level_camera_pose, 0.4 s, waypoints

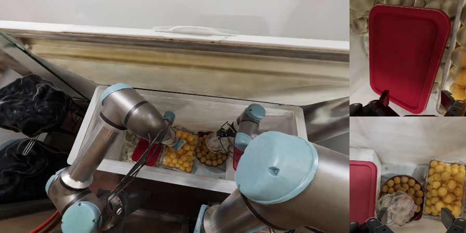R 235 906 215, -18 97 -14, -97 -16 16, 88. L -218 1149 239, -41 81 -43, 91 33 -24, 87. Camera 1456, -6 92 38, 100 7 0
R559726304482597486403484516088 L445787310459581457591533476087

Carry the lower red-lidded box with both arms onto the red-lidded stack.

R520745310471594481405474516088 L431785314485588456598507481088
